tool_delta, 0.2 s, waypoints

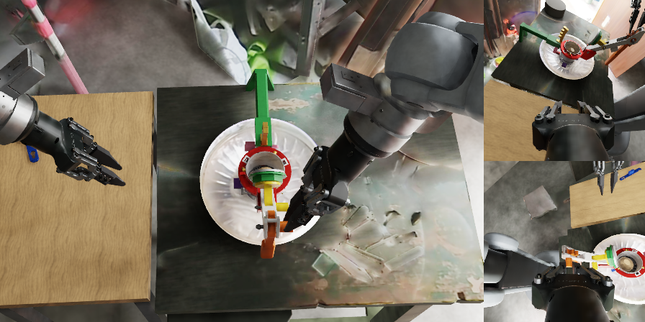R 63 757 273, -48 82 -31, -1 35 94, 14. L -193 831 380, 59 80 -8, 29 -30 -91, 34. Camera 959, 0 90 44, 100 0 0

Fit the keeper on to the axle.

R500500500500500500486 L491480490503493499501
